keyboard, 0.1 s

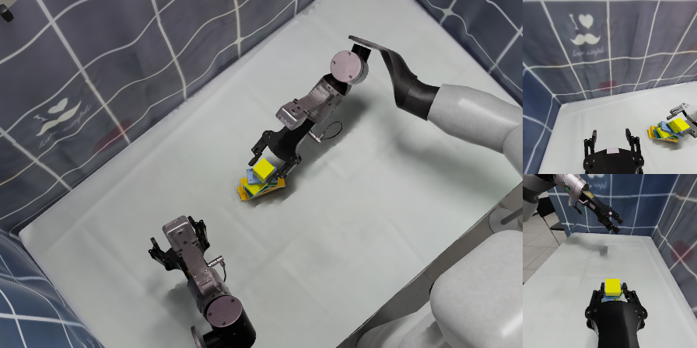R 1 1364 382, -63 43 -64, -71 0 70, 43. L -165 1307 240, -44 57 69, 85 3 52, 71. Camera 1477, 0 97 26, 100 0 0

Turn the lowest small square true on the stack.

R> a1 f1 s1 x1
